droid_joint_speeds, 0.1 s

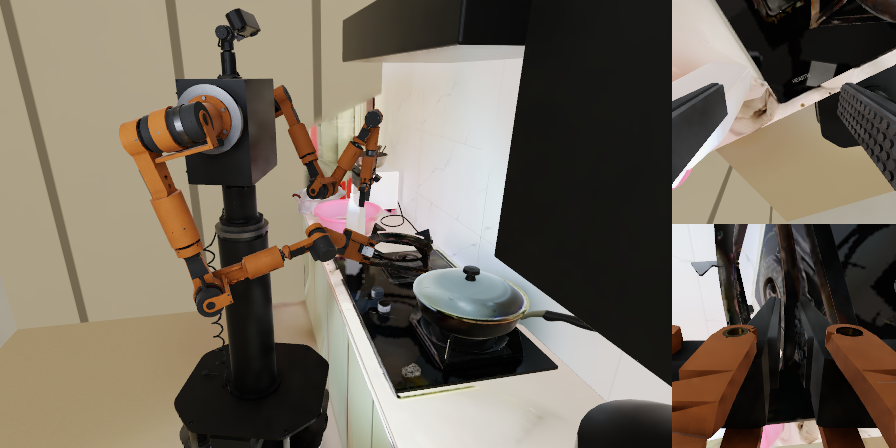R joints 105 -93 -116 -89 32 49 59, 428 78 147, 54 68 -50, -32 -38 -87, 8. L joints -117 -108 105 -119 19 155 6, 368 331 247, -10 2 -99, -20 -98 0, 71. Camera 414 -1153 703, -10 93 -34, 99 10 0

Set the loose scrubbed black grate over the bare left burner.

[0.24, -0.47, -0.02, 0.64, -0.37, -0.27, 0.06, 1.00, 0.00, 0.00, 0.00, 0.00, 0.00, 0.00, 0.00, 0.01]
